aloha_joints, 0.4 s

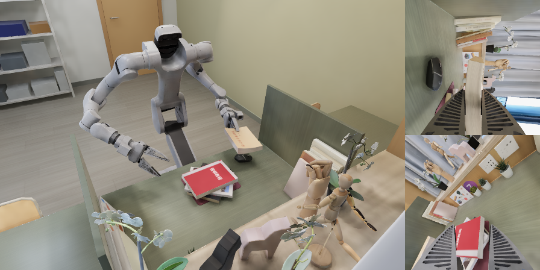R joints -113 -32 40 -128 91 -57 9, 261 -232 192, 68 61 -40, 14 -65 -75, 73. L joints 136 2 -29 -116 -95 39 -37, 131 279 142, 95 -29 -8, 9 1 100, 35. Base. Camera 1090 -468 948, -73 39 -56, 47 88 0
[2.378, 0.039, -0.503, -2.025, -1.657, 0.679, -0.649, 0.29, -1.978, -0.553, 0.700, -2.230, 1.590, -0.996, 0.163, 0.61, 0.000, 0.000, 0.000]

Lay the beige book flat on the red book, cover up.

[2.384, -0.011, -0.418, -2.164, -1.628, 0.650, -0.486, 0.00, -1.978, -0.553, 0.700, -2.230, 1.590, -0.996, 0.163, 0.62, 0.000, 0.000, 0.000]
